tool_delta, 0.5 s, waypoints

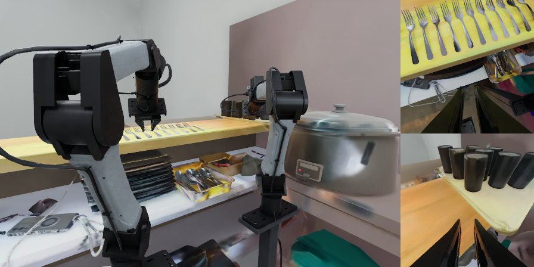R 247 114 1041, 4 42 91, 100 -2 -4, 25. L -165 108 649, -18 79 58, 95 0 30, 24. Camera 400, 0 20 98, 100 0 0

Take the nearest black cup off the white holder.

R540516517497513503499 L500500500500500500501
